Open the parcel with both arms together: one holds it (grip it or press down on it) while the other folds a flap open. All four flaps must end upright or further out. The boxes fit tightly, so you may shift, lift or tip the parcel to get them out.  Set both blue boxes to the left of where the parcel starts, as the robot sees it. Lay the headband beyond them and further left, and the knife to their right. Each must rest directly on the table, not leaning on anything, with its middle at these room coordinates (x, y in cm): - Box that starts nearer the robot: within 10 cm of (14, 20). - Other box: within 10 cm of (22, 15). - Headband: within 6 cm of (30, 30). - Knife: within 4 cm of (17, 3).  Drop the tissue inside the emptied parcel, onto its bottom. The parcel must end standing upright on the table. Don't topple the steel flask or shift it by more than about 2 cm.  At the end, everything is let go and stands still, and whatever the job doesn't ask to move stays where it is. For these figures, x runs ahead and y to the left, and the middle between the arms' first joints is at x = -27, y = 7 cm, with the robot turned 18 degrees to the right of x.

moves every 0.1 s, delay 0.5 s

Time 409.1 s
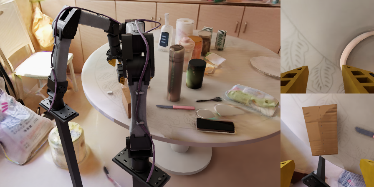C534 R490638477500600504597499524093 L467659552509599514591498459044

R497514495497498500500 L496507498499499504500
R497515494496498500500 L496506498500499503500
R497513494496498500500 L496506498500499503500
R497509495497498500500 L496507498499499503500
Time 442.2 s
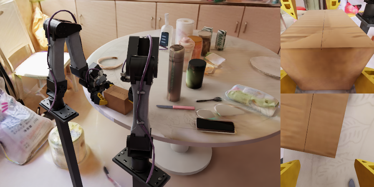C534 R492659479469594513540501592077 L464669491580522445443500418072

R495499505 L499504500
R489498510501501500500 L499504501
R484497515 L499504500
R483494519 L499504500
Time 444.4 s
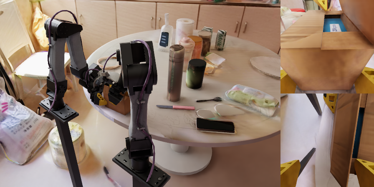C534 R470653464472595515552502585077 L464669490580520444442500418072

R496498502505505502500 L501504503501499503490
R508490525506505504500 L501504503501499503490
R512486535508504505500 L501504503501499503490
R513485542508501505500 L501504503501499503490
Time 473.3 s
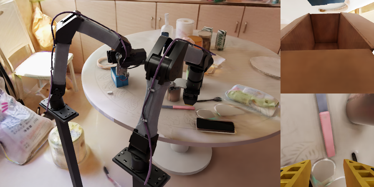C534 R553661476497597522525479595044 L470632543477524594403500476072

L485501507474493488490
L488504506474493484490
L490504505474493481490
L492505504475494480490
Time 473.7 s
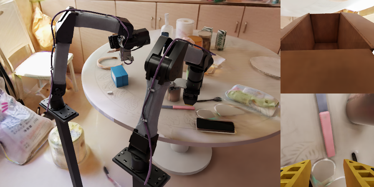C534 R553661476497597522525479595044 L470614550473535590406510468072

L493506502475494479490
L495506499475494478490
L496504497475494477490
L499505494474495476490
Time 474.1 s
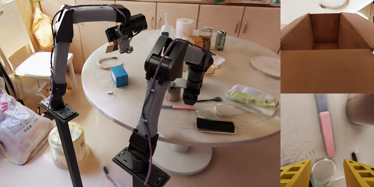C534 R553661476497597522525479595044 L467612553473552581410516460072

L501506491474495476490
L503509485474495475490
L506509481474495474490
L509510475473496474490
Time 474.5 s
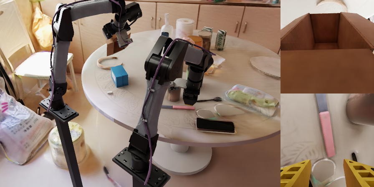C534 R553661476497597522525479595044 L464612556480572566417524450072

L510509471473497475490
L512511465472498476490
L513514460471499479490
L515519454470500480490
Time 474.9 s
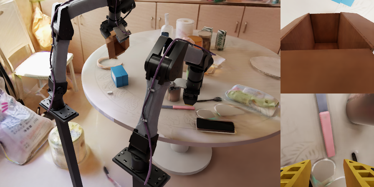C534 R553661476497597522525479595044 L463614556490585552423527442072

L517521450469500480490
L518521447468499479490
L521518447468499477490
L525515449469499475490
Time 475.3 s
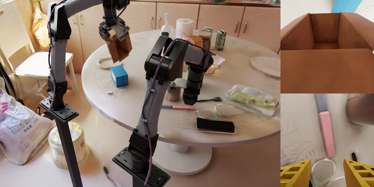C534 R553661476497597522525479595044 L464617548506594533429527435072

L528513450470499473490
L530511451470499473490
L532508452470499473490
L533506452469499473490
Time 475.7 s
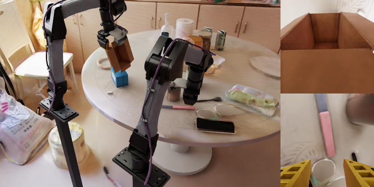C534 R553661476497597522525479595044 L464624535513599510430517430072

L533505451469499473490
L532505450469499472490
L533503450469500472490
L530495463475500476490
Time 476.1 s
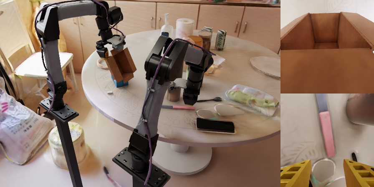C534 R553661476497597522525479595044 L466632522527595488432510427072

L531495466476499475490
L530498465476499474490
L525498466478499477490
L526499467478499476490
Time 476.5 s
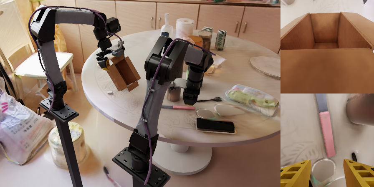C534 R553661476497597522525479595044 L469641509541585468435503424072

L529500470479498474490
L526500471479499475490
L526501471479499474490
L528500473480498472490
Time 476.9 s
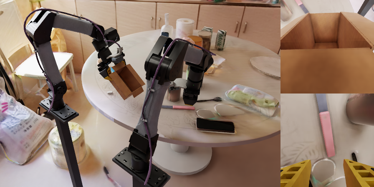C534 R553661476497597522525479595044 L471648499551574456436499423072

L526501473481499472490
L525500477483500474490
L522502481484502477490
L518502483485503480490
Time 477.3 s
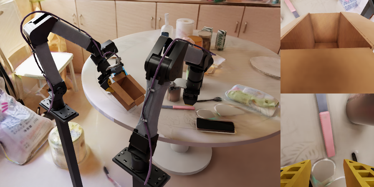C534 R553661476497597522525479595044 L474657491562562451440498420072

L513496487489503485490
L508496490491504488490
L505498493493505491490
L504501494494505491490
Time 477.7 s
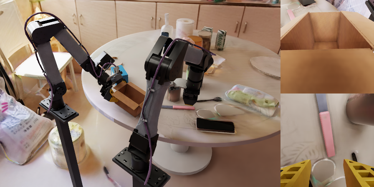C534 R553661476497597522525479595044 L479664485575543449444499417072

L501499493494506493490
L499501493494506494490
L498503493494506496490
L497505493494506496490
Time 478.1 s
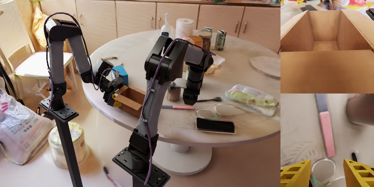C534 R553661476497597522525479595044 L482667483579533448446500416072

L496507493494505497490
L495507493494505498490
L494506493494505500490
L493506493494505501490
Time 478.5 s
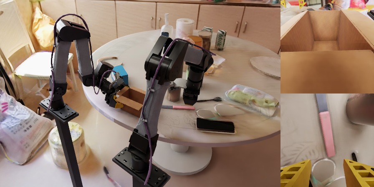C534 R553661476497597522525479595044 L483668483581529448445502416072

L493506493495505501490
L493506493495505501490
L493506493495505501490
L493506493495505501490
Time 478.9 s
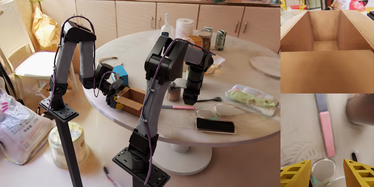C534 R553661476497597522525479595044 L484669483581526447445503417072

L493506493495505501490
L493506493494505502490
L493506493494505502490
L493506492494505502490
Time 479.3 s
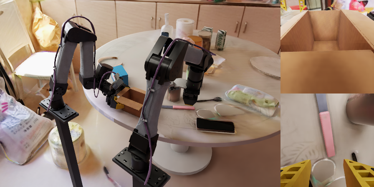C534 R553661476497597522525479595044 L484669483581526447445503417072

L493506492495505502490
L493506493495505502490
L493506493495505502490
L493506493494505502490
L493506493494505502490
L493506493494505502490
L493506493495505502490
L493506493495505502490
L493506492495505502490
L493506492494505502490
L493506493494505502522
L493506493495505502522
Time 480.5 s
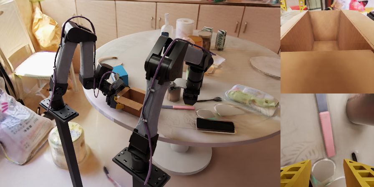C534 R553661476497597522525479595044 L484668483581525447445504417072

L493505493495505502516
L494502493496505501500
L494502493495505501500
L494502493495505501500
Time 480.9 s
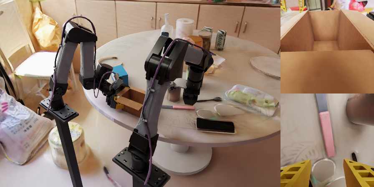C534 R553661476497597522525479595044 L484669483581525447445504417076

L488499500496500501500
L482496506496496501500
L477492513496491501500
L479484519498488498500
L482474520503492501500
L483468519507497506500
